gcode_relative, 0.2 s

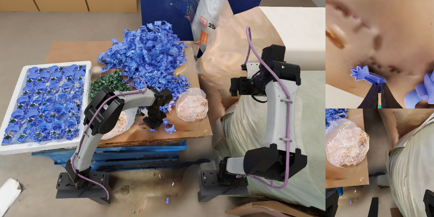R 273 -358 761, 47 -1 -88, -1 -100 0, 90. L 258 -9 471, -14 -7 -99, 64 -77 -4, 3. Camera -192 -11 1335, 55 -3 -83, -2 -100 3

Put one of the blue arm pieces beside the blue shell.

T2 G91 G1 X-0.1 Y0.4 Z0.0 A-0.1 B0.1 C0.0 S0.0
